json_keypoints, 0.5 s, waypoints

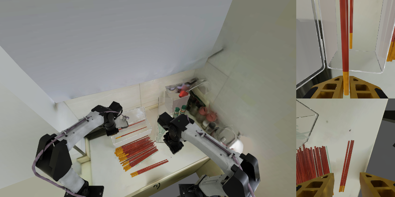R 187 -161 167, -1 1 -100, -86 -51 1, 29. L 307 186 124, 12 7 -99, -91 -39 -14, 5. Camera -63 -41 840, 67 0 -74, -1 -100 -1
{"right": {"points": [188.8, -162.4, 286.8, 208.6, -148.8, 166.7, 166.1, -173.9, 167.0]}, "left": {"points": [292.1, 177.6, 243.2, 295.1, 180.9, 122.6, 318.2, 190.8, 126.2]}}

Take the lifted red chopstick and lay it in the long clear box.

{"right": {"points": [190.1, -162.2, 284.7, 210.0, -149.6, 164.4, 166.6, -175.2, 165.1]}, "left": {"points": [291.4, 178.0, 245.2, 297.9, 181.9, 125.0, 316.1, 189.7, 127.9]}}
